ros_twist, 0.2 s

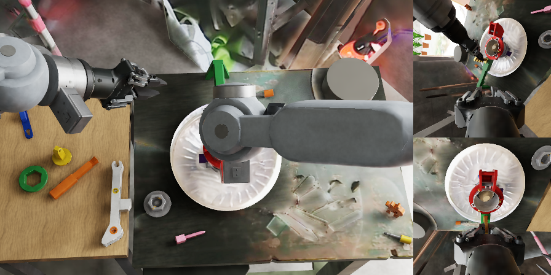R 551 63 106, 51 7 -85, -13 99 1, 8. L 560 186 180, 41 -58 -70, -40 57 -71, 24. Camera 92 60 959, 43 4 -90, 8 -100 0

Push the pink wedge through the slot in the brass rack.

right_twist: {linear: {x: -0.002, y: 0.000, z: -0.021}, angular: {x: 0.00, y: 0.00, z: 0.00}}
right_gripper: {position: 0.000}
left_twist: {linear: {x: 0.000, y: 0.000, z: 0.000}, angular: {x: 0.00, y: 0.00, z: 0.00}}
left_gripper: {position: 0.024}
